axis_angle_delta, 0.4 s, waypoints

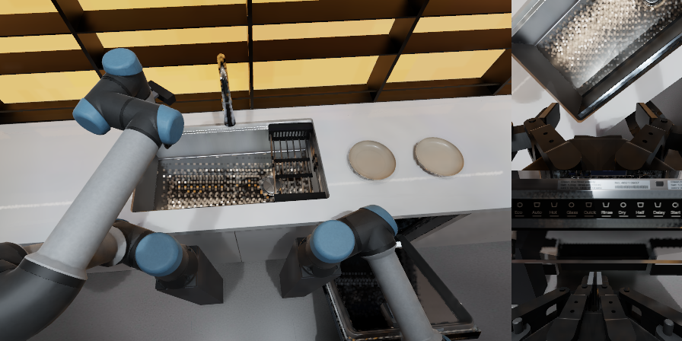R -393 -612 -396, 95 0 -30, 0 -100 0, 1. L 334 256 316, -1 3 -100, -65 -76 -1, 85. Camera -197 -16 1027, 48 -3 -87, -7 -100 0

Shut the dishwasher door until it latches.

right position: 1.1 0.1 -2.6; rotation: 0.05 -1.00 0.01 2.2; gripper: 0.0
